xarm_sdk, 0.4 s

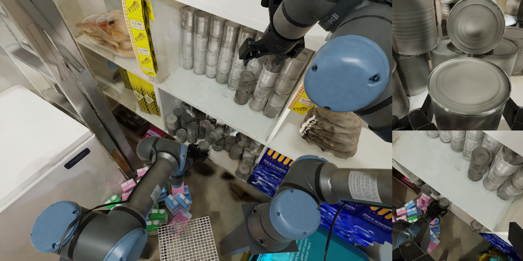R 371 -239 423, 47 -2 -88, 0 -100 3, 88. L 569 -146 -407, 68 -62 -38, -68 -74 0, 75. Camera -104 -16 767, 57 -6 -82, -5 -100 4
right.set_servo_cartesian([370.7, -239.2, 423.1, 178.3, -28.3, 0.6])
right.set_gripper_position(849)
left.set_servo_cartesian([569.3, -145.8, -407.1, -179.9, -67.7, -42.6])
left.set_gripper_position(730)

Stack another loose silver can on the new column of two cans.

right.set_gripper_position(850)
left.set_servo_cartesian([562.7, -136.7, -394.7, -179.4, -68.1, -43.1])
left.set_gripper_position(393)
